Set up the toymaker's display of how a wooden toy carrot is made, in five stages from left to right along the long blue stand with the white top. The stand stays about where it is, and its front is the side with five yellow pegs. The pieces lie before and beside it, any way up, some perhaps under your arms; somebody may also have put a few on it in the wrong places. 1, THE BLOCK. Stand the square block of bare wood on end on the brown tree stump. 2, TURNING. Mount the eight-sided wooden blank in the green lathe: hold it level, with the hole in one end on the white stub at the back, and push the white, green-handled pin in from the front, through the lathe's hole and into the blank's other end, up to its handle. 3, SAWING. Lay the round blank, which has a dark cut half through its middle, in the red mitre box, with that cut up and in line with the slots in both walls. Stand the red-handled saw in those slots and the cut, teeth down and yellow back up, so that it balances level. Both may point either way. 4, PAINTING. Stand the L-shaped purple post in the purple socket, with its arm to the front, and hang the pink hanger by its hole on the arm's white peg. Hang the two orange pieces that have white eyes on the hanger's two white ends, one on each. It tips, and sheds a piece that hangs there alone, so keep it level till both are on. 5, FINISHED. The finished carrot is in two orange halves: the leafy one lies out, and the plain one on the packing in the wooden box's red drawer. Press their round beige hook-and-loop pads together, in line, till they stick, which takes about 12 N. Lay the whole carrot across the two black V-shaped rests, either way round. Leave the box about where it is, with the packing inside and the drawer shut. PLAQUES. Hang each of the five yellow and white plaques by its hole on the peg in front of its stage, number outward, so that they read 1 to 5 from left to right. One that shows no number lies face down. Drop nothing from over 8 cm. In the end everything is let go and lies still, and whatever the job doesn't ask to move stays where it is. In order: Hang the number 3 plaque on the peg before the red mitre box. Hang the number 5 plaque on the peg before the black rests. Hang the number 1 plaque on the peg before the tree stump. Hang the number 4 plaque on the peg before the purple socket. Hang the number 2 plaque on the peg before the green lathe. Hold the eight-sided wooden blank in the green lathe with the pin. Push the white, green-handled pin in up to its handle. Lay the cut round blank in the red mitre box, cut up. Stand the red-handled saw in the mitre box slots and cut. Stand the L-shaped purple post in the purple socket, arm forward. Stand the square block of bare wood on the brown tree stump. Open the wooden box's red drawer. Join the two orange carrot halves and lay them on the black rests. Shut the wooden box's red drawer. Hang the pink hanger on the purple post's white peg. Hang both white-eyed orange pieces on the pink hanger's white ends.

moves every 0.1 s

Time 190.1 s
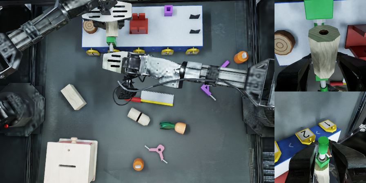C585 R465688291445580524417444497017 L468690320499600500600501499040

L496507503
L496505504
L497504503
L496503502
L496503502
L496503502
L496503502
L496503502
L497503502
L496503501
L497503502
L496503502
L496499501
L497495500501499500490
L497492499
L496490497
L496485497
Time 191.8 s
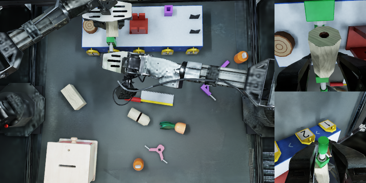C585 R465688291445580524417444497017 L468691320499600500600501500040

L497481496
L500476496
L503473496
L505471497502500497490
